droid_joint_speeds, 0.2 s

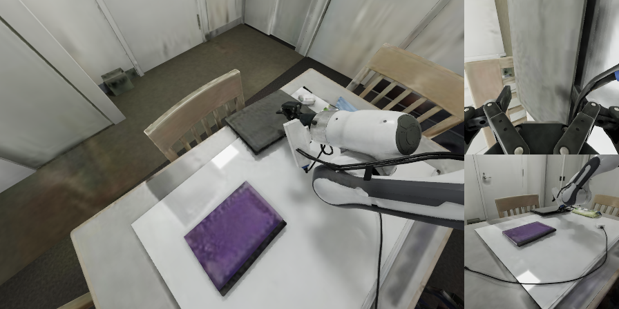R joints -16 57 4 -92 -3 194 83, 813 -180 76, 70 -13 -70, -70 6 -71, 88. Camera 655 194 544, 34 -29 -89, -65 -76 0

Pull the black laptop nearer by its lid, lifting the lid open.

[0.01, -0.06, 0.00, 0.07, 0.00, -0.15, 0.01, 0.00]
